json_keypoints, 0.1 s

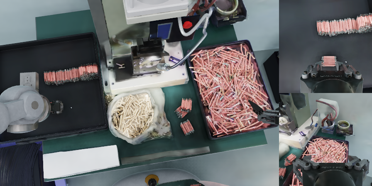R 303 -332 169, 78 24 -57, 29 -96 0, 102. L 391 299 54, 25 -2 -97, -11 -99 -1, 41. Camera 100 65 1012, 29 -5 -95, -16 -99 0
{"right": {"points": [209.0, -361.1, 237.5, 285.2, -273.9, 169.0, 320.9, -390.4, 168.7]}, "left": {"points": [361.1, 301.1, 169.6, 388.1, 268.5, 53.4, 394.7, 328.7, 53.8]}}

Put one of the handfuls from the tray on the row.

{"left": {"points": [362.8, 300.6, 190.3, 388.5, 272.1, 74.3, 397.4, 317.0, 74.3]}}
